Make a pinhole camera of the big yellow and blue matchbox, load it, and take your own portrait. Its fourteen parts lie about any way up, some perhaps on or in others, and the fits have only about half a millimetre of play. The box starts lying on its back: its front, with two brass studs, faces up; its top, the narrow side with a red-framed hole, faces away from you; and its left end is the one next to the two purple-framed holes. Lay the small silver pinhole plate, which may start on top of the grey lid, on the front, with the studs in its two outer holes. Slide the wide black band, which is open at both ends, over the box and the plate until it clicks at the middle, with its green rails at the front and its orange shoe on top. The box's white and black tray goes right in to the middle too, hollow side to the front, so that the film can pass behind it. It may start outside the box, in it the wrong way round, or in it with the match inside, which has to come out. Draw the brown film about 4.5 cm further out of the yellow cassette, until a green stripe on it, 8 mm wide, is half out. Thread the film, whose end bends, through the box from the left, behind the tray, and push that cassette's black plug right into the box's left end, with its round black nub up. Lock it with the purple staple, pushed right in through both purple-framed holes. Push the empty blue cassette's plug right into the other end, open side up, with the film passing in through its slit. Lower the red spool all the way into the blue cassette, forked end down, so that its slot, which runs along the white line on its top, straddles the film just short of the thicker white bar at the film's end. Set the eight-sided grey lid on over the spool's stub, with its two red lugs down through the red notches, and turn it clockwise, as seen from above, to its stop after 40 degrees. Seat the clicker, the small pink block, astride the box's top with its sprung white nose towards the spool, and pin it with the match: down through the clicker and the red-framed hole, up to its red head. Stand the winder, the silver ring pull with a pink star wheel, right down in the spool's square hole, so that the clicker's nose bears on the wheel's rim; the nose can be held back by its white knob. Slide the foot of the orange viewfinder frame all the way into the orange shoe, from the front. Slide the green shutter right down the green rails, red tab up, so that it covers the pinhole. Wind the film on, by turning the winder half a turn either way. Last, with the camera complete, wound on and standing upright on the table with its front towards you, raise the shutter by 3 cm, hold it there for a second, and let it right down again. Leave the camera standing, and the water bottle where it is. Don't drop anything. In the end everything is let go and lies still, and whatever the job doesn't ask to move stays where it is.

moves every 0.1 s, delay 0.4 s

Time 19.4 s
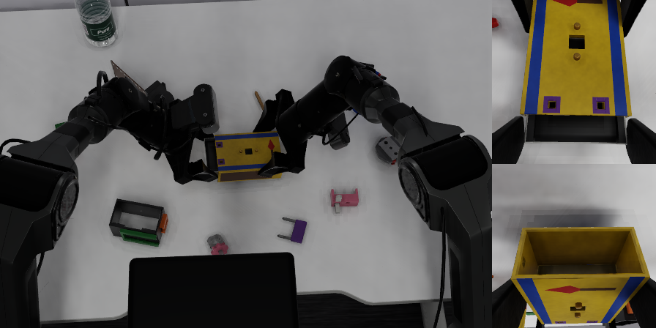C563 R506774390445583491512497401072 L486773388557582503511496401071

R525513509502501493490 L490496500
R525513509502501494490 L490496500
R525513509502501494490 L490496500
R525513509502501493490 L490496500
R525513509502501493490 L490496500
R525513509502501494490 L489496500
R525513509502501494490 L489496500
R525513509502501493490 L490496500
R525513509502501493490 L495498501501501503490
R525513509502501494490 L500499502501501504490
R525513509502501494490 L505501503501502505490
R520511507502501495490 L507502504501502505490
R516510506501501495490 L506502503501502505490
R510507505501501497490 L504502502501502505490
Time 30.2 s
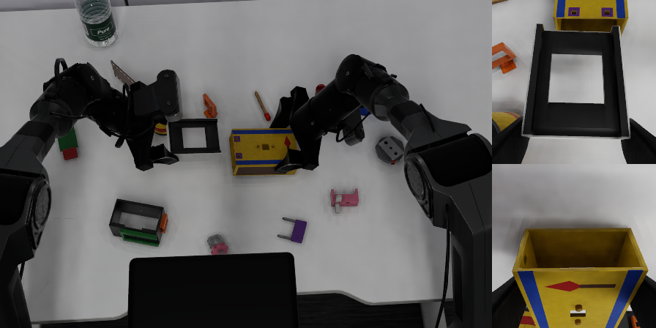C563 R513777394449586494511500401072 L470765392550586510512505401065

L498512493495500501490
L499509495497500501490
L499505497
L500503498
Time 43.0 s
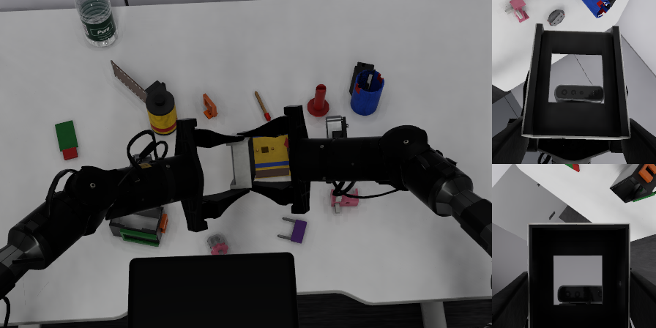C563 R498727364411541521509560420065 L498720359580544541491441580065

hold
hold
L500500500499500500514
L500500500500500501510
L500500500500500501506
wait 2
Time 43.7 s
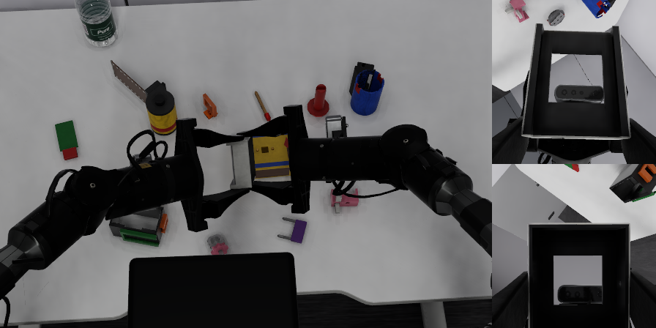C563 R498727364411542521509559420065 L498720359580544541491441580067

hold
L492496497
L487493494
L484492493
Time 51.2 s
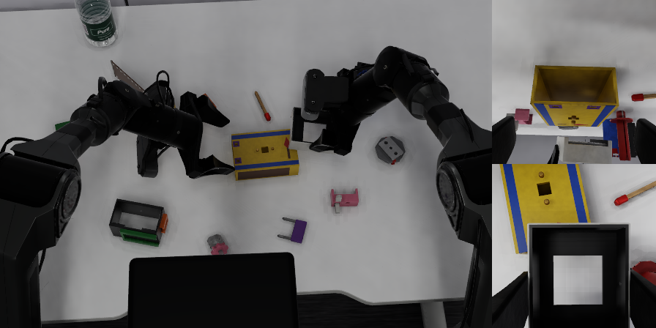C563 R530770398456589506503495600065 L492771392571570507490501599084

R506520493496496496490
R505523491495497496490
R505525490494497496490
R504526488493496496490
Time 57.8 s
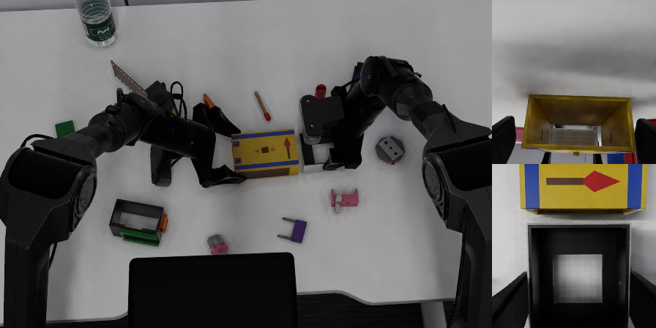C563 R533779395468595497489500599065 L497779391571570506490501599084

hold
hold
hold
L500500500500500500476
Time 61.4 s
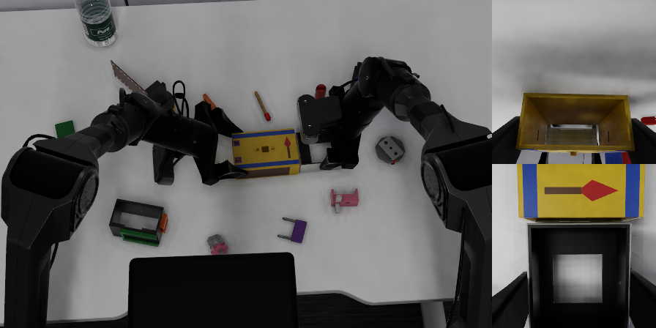C563 R532780395467594497490499600065 L498779392571570508489500599072

R500498500
R500498501
hold
R500498501
R500498501
R500498501
hold
R500496501
R500494502
R500494502
R500495501
R500497499
R500497499
R500497499
R500498499
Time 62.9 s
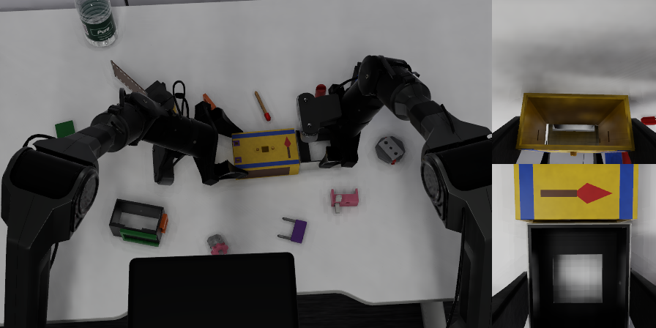C563 R531779396467594498490499600065 L498779392571570508489500599072

hold
hold
hold
hold
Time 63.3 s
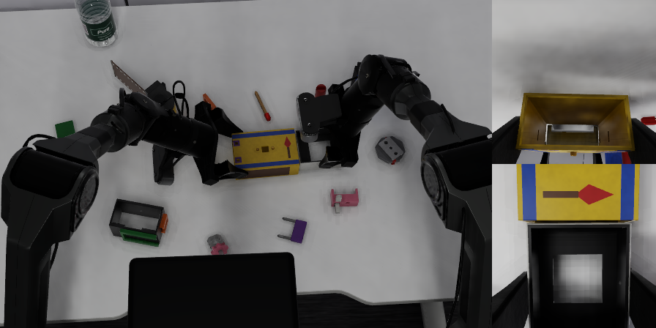C563 R531779395467594497490499599065 L498779392571570508489500599072

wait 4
R501502499
R501502499
R500502499
R498502499
R497502499
R495501500
R493501500
R491501500
R489501500
R489501500
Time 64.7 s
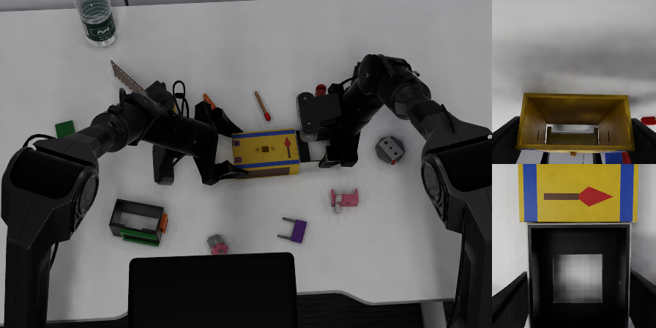C563 R531778395467594498490499600065 L498779392571570508489500599072

R490500501
R490500501
R490500501
R490500501
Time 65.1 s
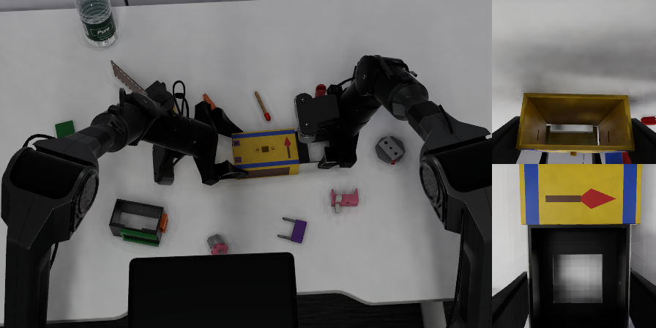C563 R531778395468595497490499600065 L498779392571570508489500599072

R490501501
R491500500
R492500500
R498500501
R503500502
R505500502
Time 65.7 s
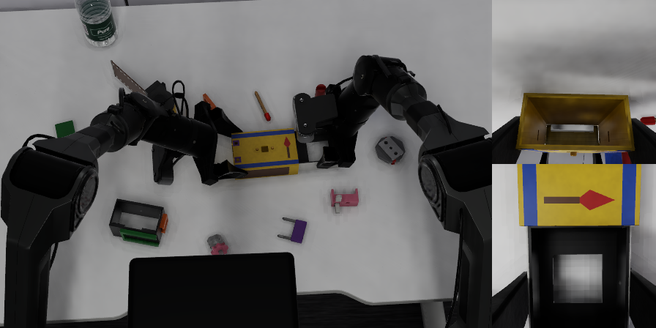C563 R530779395468595498490499599065 L498779392571570508489500599072

R504500502
R503500501
R503500501
R503500501
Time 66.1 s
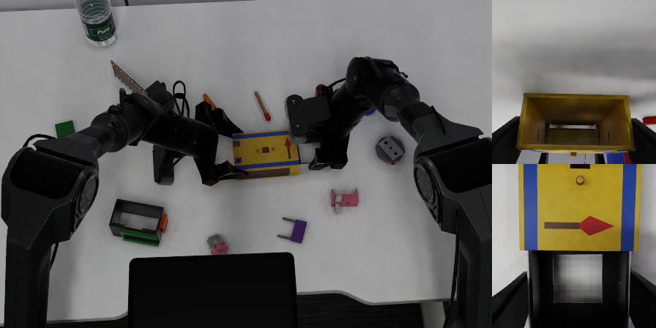C563 R527779395467594497490499599065 L498779392571570508490500599072

R503500501
R503500501
R502500501
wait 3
R498500500
R495500499
R492500499
R490500499
R491500500
R493500499
R494500499
R495500499
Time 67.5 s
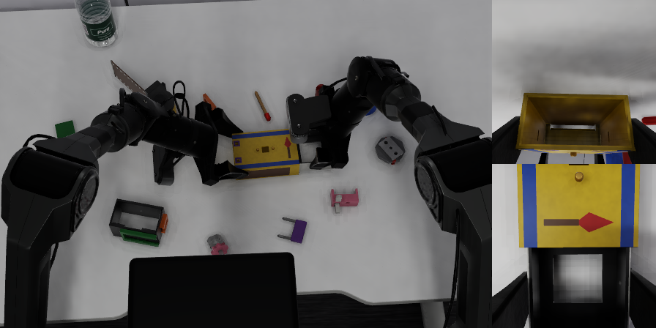C563 R527779395467594498491499600065 L498779392571570508489500599072

R495500499
R495500499
R496500499
R497500500
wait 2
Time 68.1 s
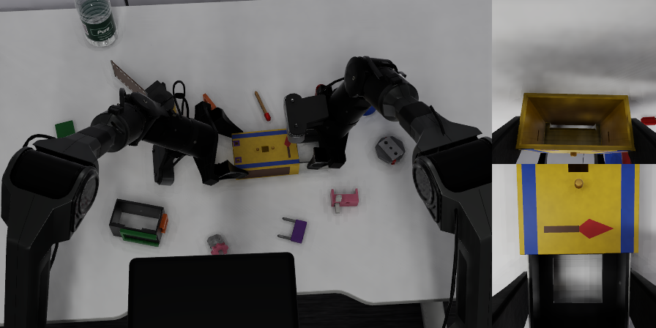C563 R526779395467594498491499600065 L498779392571570508489500599072

hold
hold
hold
R501500500500500500514
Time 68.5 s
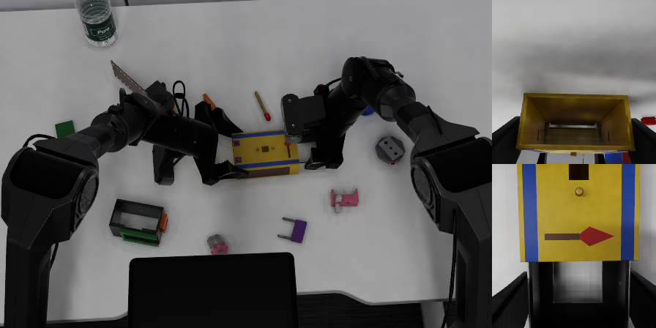C563 R525779395467594498491499600065 L498779392571570508489500599072

R500500500500500500509
R500500500500500500505
hold
R502501499
hold
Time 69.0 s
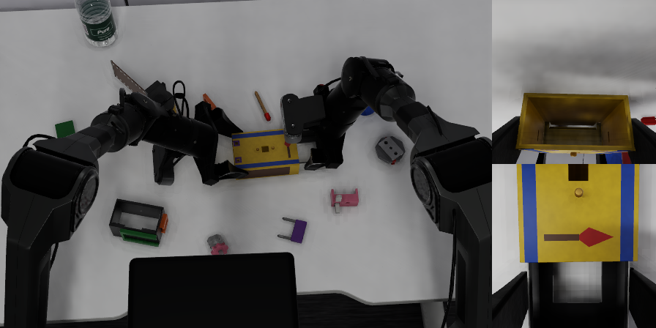C563 R525778395467594498490499600075 L498779392571570508489500599072

R504490499
R507480498
R508472498
R511468499
R511478499
R508489499
R506497499
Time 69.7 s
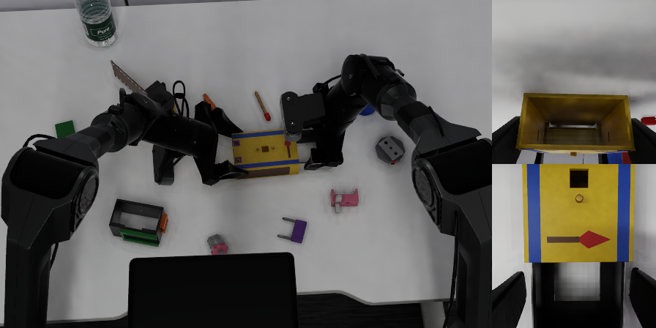C563 R525774395466594498489498599074 L498779392571570508489500599072

R505499499
R505499499
R505499499
R504499500
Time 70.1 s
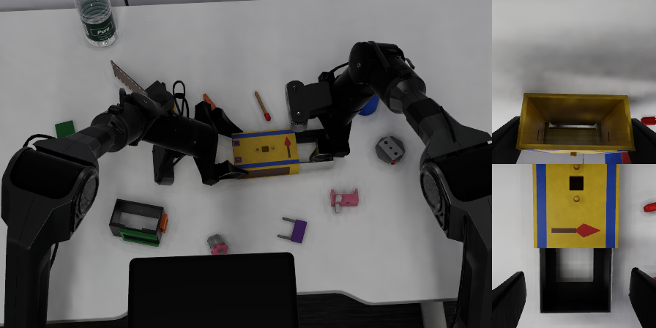C563 R526769395466594498489498599074 L498779392571570508489500599072

R502499500
hold
hold
hold
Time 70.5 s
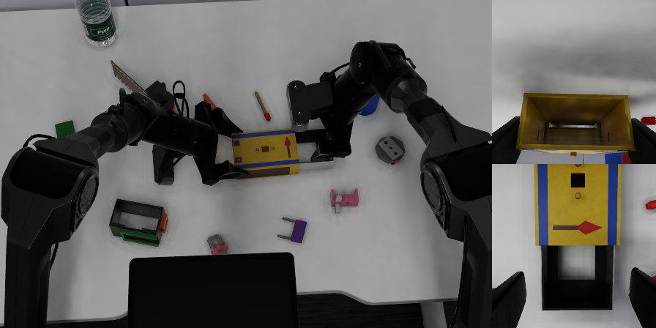C563 R527769395467594498490499599074 L498779392571570508489500599072

R508497500499508500472
R515494501498516501472
R520499501497522501463
R522507501497524501476
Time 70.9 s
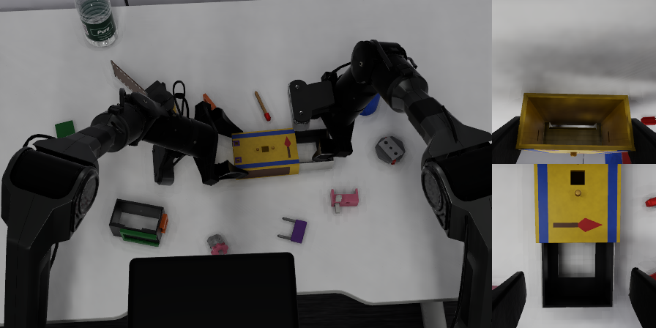C563 R528769395467594498490499599074 L498779392571570508489500599072

R522514502497525501472
R522516503498525501482
R521523504498524501485
R519529505499523501493
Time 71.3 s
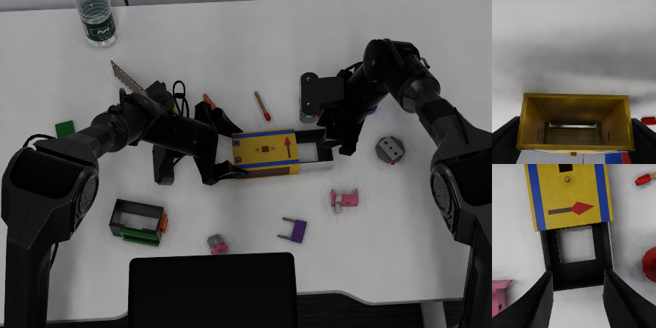C563 R532767395467594500506502600031 L498779392571570508489500599072

R506528504500516501500
R494527503500509501500
R482520501500504507500
R475514499500502513500
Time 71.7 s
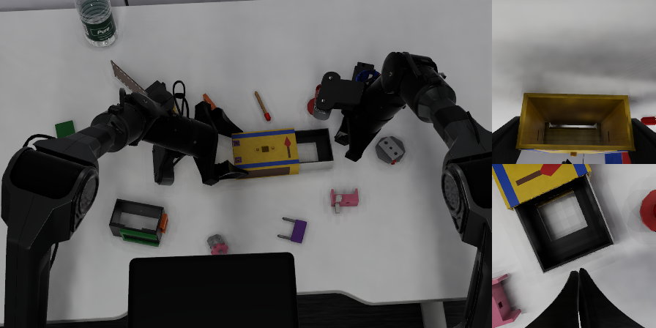C563 R540773395468595507535505594000 L498779392571570508489500599072

R471510498500501519500
R470509498501501522500
R472508498501501524500
R475507499501501523500
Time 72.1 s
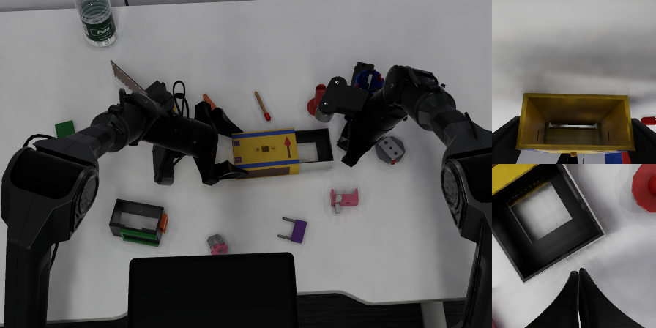C563 R539778396466593509543507590000 L498779392571570508489500599072

R482506499500501516500
R484506498499500513500
R484505495499500512500
R484506494499499511500
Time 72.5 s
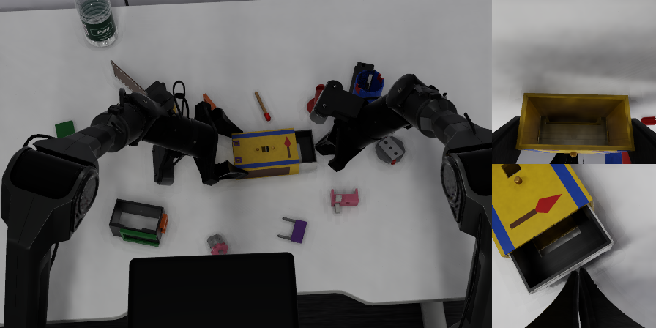C563 R529779395442581510541518590000 L498779392571570508489500599072

R485506494498499510500
R489505494498499507500
R490505493498499505500
R490505493498499503500
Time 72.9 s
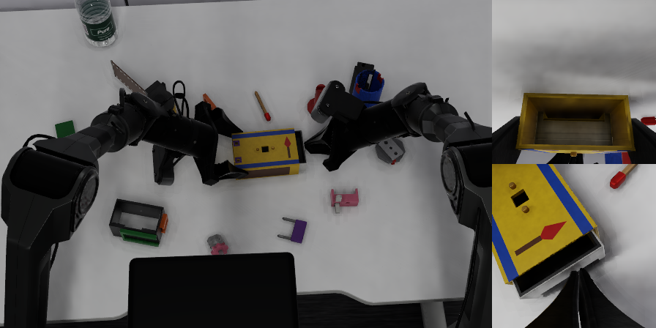C563 R525779396432572512539522589000 L498779392571570508489500599072

R488506493498499503500
R488506493498499502500
R490506493
R492506493
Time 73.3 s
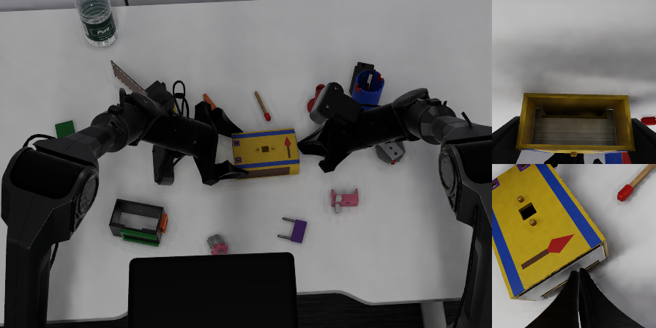C563 R523779396428569512538525589000 L498779392571570508489500599072

R494507493
R495507494
R495506495
R497503497
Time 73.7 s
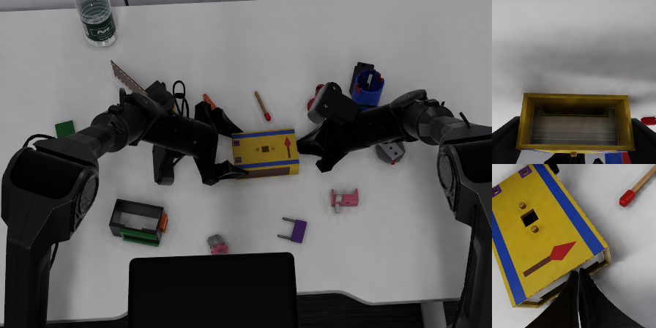C563 R522779396427568512538525589000 L498779392571570508489500599072

R499501498
hold
hold
R507498501
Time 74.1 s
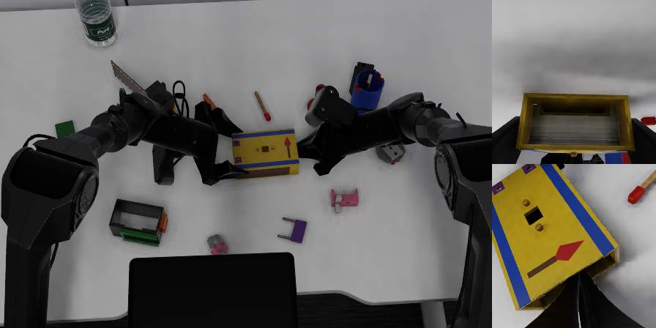C563 R520781395427568510537527589000 L498779392571570508489500599072

R513497501
R515496501
R520489501
R523481501
R518483501
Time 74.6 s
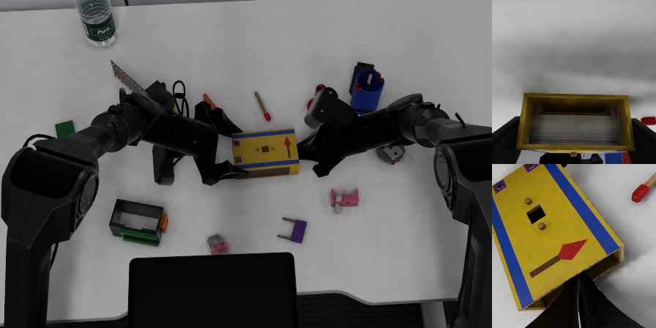C563 R520781394427567510537527589000 L498779392571570508489500599072

R512488502
R507493502
R505495503
R505495503
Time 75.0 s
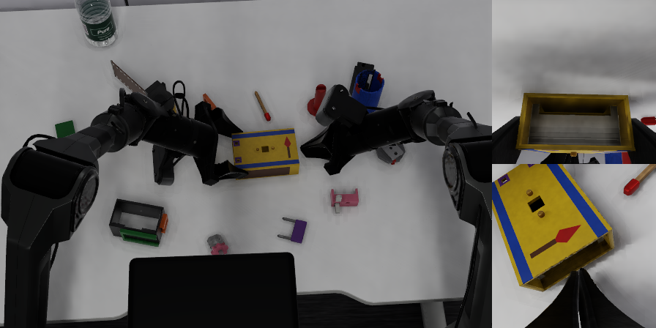C563 R525778394426567509536527589000 L498779392571570508489500599072

R505495504
R505495503
R503497503
R502498502
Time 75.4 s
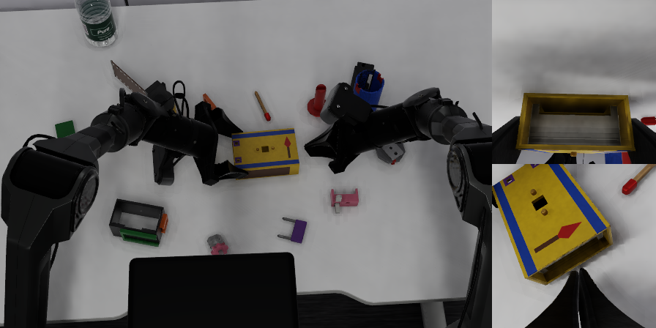C563 R526777394426567509536528589000 L498779392571570508489500599072

hold
hold
hold
R514497500500506496514
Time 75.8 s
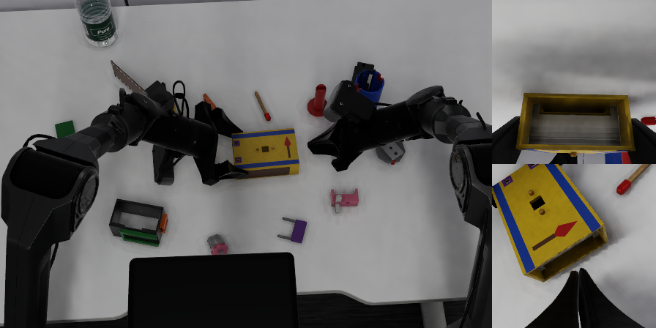C563 R527776394427567510536527589000 L498779392571570508489500599072

R528495498500512491509
R540495497500517487511
R545498498501520485505
R546499498501520485511
R547499498501520485509
R544499498501519486513
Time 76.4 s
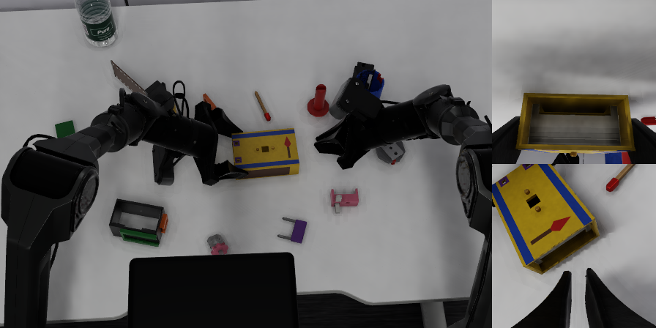C563 R533773394432572516546524586011 L498779392571570508489500599072

R539499498501517488509
R533500498501514490500
R522501499500509493500
R519502500500508494508
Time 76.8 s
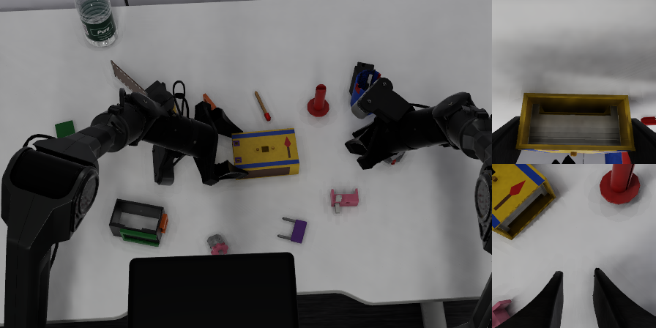C563 R547771394449580530565513575026 L498779392571570508489500599072

R517502500501507494508
R518501500501507494505
R516501500501506495500
R514501500501506495500
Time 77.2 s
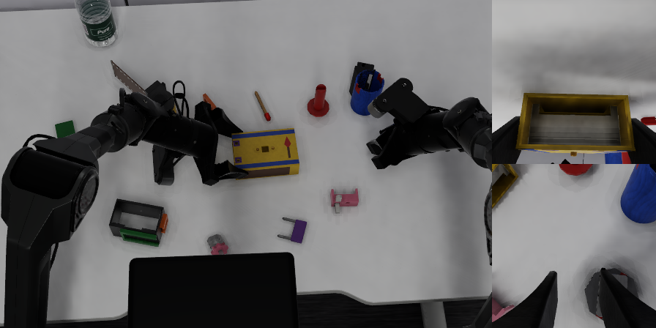C563 R555770394459584535573508567033 L498779392571570508489500599072

R513502500501506495500
R513502500501506496500
R513502500501505496500
R510502501501504497500
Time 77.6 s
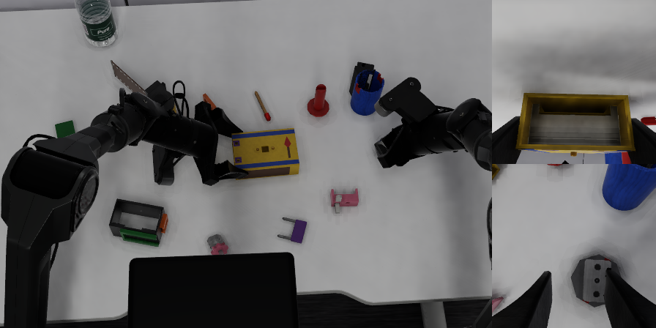C563 R558769394464585537577505563037 L498779392571570508489500599072

R507502501501503498500
R505502501501502498500
R504502501
R503502501
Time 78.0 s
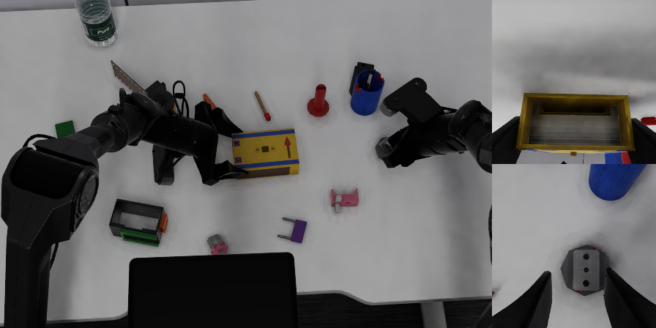C563 R562769393469587539580502560037 L498779392571570508489500599072

R503502502
R502502501
R501502501
hold
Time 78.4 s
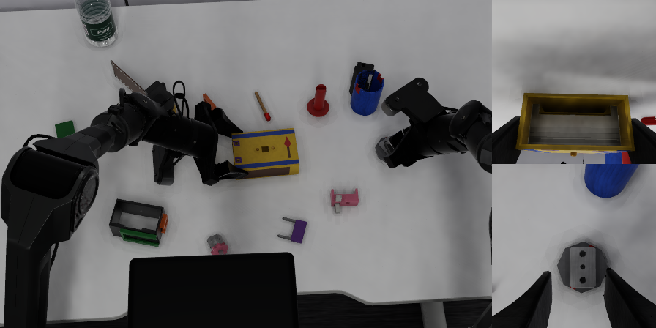C563 R562769393470587539581502559037 L498779392571570508489500599072

hold
hold
hold
R498509503
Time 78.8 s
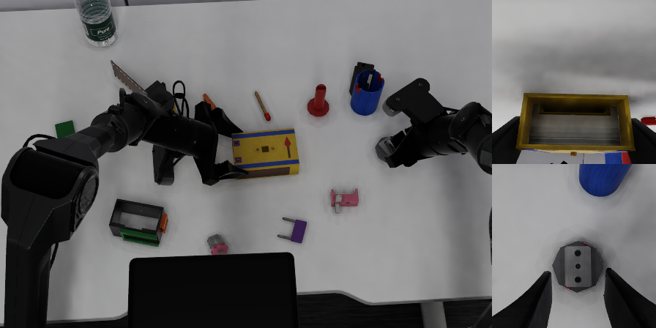C563 R563769394471587541581500558037 L498779392571570508489500599072

R496515505
R497516505500499499500
R496515505
R495513505
R495512505
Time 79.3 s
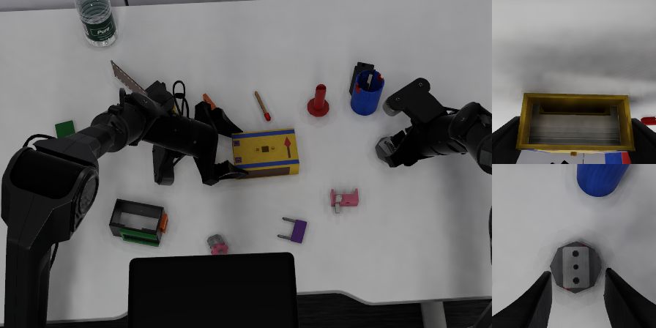C563 R563771395472587541582499558037 L498779392571570508489500599072

R496511504
R496510504
R496509504
R496509503
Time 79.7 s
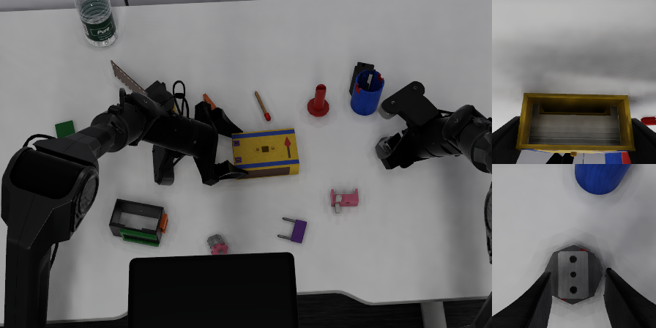C563 R563775396472587541581499558037 L498779392571570508489500599072

R496508503
R497506502
R497504502
R498502501
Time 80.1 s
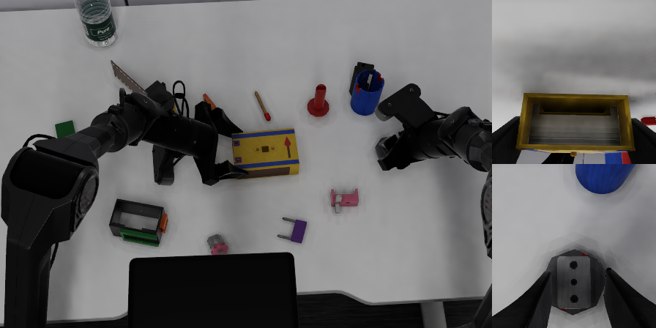C563 R562778397472587541581499558037 L498779392571570508489500599072

R498502501
R498502501
R498501501
R498501501
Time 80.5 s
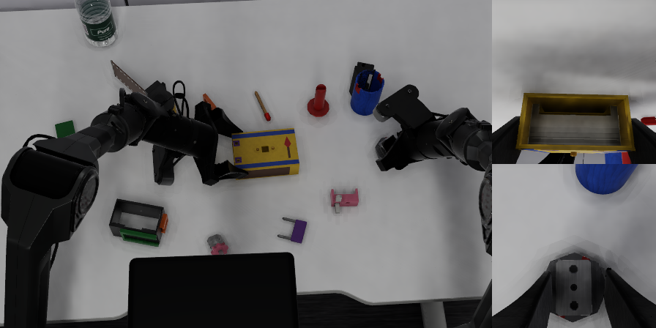C563 R562779397472587541581499558037 L498779392571570508489500599072

hold
hold
R499499501501500500476
R500499501501500500476
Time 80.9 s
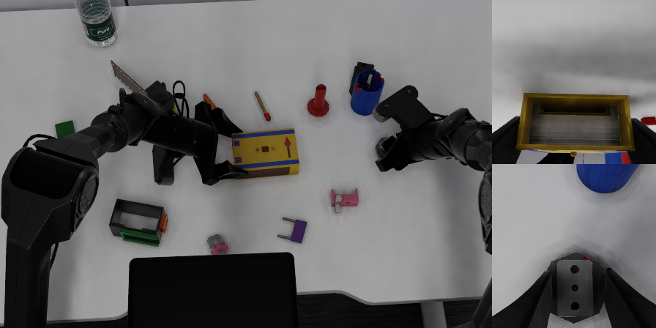C563 R561779397472587541581499558037 L498779392571570508489500599072

R500499501501500500488
R500499500500500500490
R501500499500500500490
R501500499500500500490
